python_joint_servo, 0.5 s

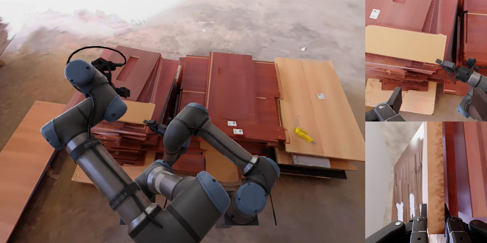R joints -38 -168 -93 78 99 88, 529 277 149, 49 87 -7, -3 -6 -100, 19. L joints -45 -54 -111 -84 71 41, 376 320 610, 46 0 -89, -1 -100 -1, 87. Camera -182 28 1285, 54 0 -84, 1 -100 0
right.servo_j([-0.669, -2.934, -1.629, 1.357, 1.726, 1.544])
right.gripper.move(0.019)
left.servo_j([-0.786, -0.951, -1.940, -1.461, 1.243, 0.722])
left.gripper.move(0.087)

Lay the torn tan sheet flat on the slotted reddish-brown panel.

right.servo_j([-0.667, -2.937, -1.635, 1.342, 1.721, 1.544])
right.gripper.move(0.000)
left.gripper.move(0.088)
